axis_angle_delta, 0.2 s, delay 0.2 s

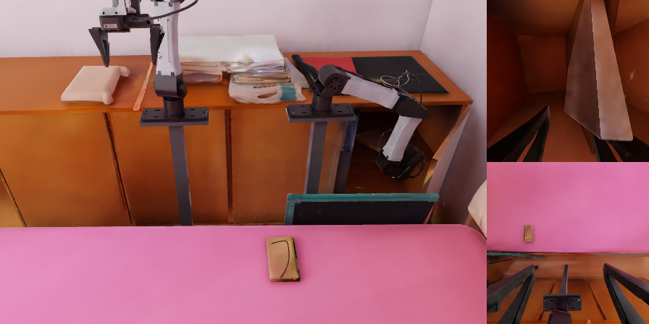R 274 -273 504, 46 1 -89, -1 -100 -1, 98. L -197 585 -102, -97 15 -17, 17 -1 -98, 57. Camera 1131 -75 855, -80 4 -59, 5 100 0

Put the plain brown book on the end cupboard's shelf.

right position: 0.0 0.0 0.0
left position: 0.0 -0.8 -2.6; rotation: -0.62 -0.67 -0.40 4.6; gripper: 9.8
